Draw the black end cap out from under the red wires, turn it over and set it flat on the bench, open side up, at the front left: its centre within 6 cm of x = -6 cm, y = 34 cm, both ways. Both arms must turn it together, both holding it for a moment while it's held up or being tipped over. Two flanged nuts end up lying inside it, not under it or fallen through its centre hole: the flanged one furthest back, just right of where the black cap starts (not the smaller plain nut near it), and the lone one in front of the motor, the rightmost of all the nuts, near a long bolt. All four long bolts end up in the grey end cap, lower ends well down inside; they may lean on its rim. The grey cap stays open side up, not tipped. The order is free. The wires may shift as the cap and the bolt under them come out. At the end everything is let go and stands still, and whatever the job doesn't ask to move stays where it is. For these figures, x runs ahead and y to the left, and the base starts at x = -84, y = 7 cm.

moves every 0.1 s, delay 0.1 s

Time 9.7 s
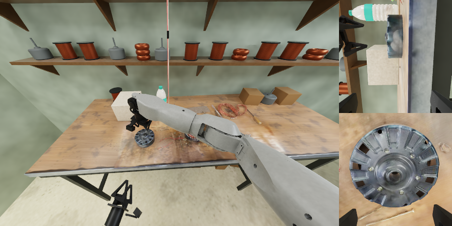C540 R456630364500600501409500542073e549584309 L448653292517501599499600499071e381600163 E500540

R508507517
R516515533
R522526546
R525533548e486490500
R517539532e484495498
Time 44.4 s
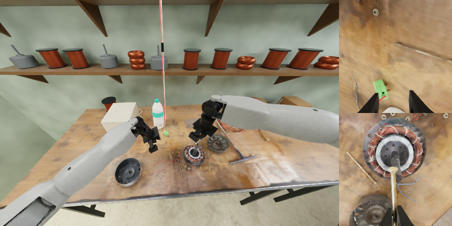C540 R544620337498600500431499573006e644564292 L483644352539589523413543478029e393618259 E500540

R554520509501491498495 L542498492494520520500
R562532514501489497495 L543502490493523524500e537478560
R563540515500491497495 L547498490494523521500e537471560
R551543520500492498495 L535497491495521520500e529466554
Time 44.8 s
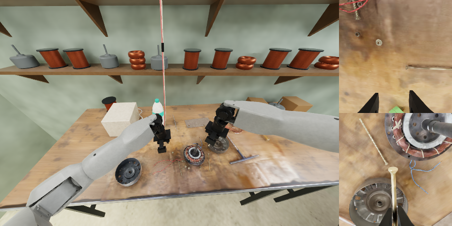C540 R565629341500600503420499560006e654566280 L497647347519598507402519498029e406617276 E500540

R542543520500492498495e507523484 L523499495496518521500e526465548
R528536517500493498495e501524491 L517501498498513514500e517469536
R522535513500494499495e499523493 L511503501500507508500e508474524
R512524503499497500495 L505503504501502502500
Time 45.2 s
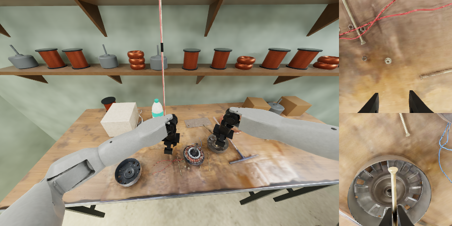C540 R579641350503600504415500553006e657571275 L503650344501600500401501514029e412609288 E500540

R504510498 L499505505
R499499499 L494513503e493485504
R498494500 L497516499e492481507
R498496499 L497511501
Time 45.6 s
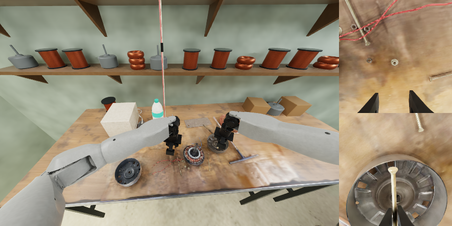C540 R583649351503600503414501551006e657575273 L506655344500600499402500518029e412605291 E500540

R498496499 L497502509
R498496500 L499504506e497483507
R499497500e499504499 L500508500e496481508
R500498500e499504499 L498504501
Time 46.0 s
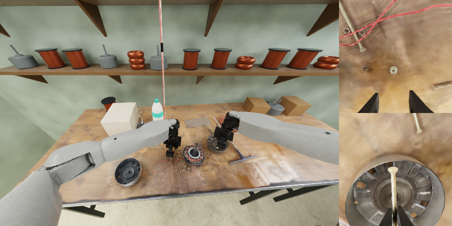C540 R583648351503600504414500551006e657575273 L506660344500600499402500517029e411602292 E500540

R500501497 L498498507
R501503496 L498499504
Le498491503
R500497502 Le498491503
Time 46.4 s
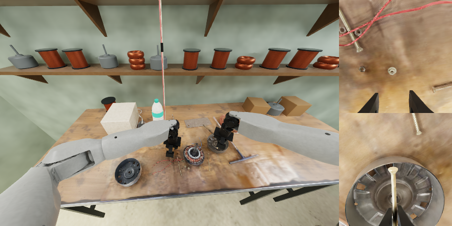C540 R582649350503600503414501551006e657576273 L506660345500600500401500517029e410599294 E500540

R500497502 L498498502
R501498500 L499495504
L499497502
hold
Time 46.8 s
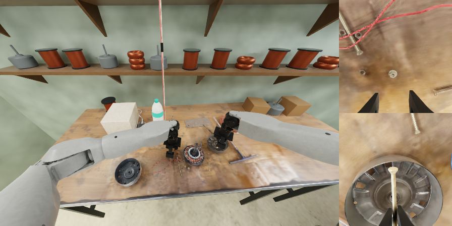C540 R582648350503600504414500551006e657576273 L506661345500600500401500517029e410598294 E500540

R500498501
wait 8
R503504503 L502507499
R506510506 L504517497
R507514507 L503520496
R508515507 L503520494e503502500
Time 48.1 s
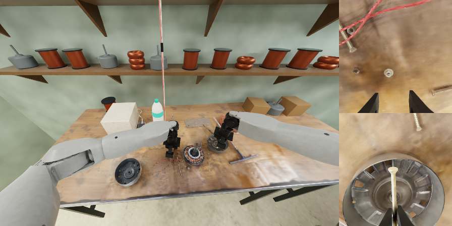C540 R583649351503600504414500550006e657576273 L505662346499600502401499516029e410598294 E500540

R505516504 L503514495e502498502
R503516501 L501508499
R502515500 L502500504
R501514500 L502502502
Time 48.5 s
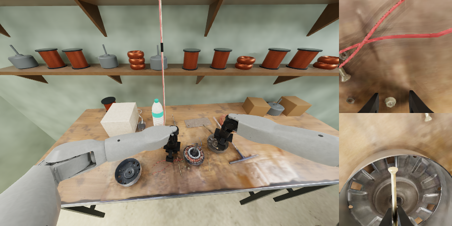C540 R586656354503600504414500551006e656578273 L505670344499600500401499516029e411600294 E500540

R502513500 L503504500
R502512500e497509499 L503504499
R501507500499500500514e498507499 L502501499500501500471
R500505498499500500512 L502501498500501500471
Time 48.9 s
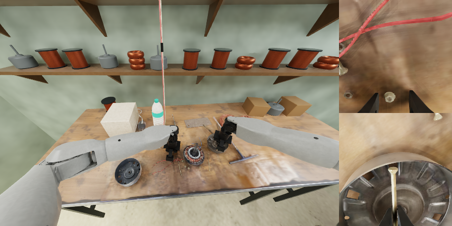C540 R587661354503600504414500550006e656581273 L505671345500600501401499516023e411600294 E500540

R499501499500500500510 L501501498500500500484
L501502497499500500492
L501501498499500500492
L501501498499500500492
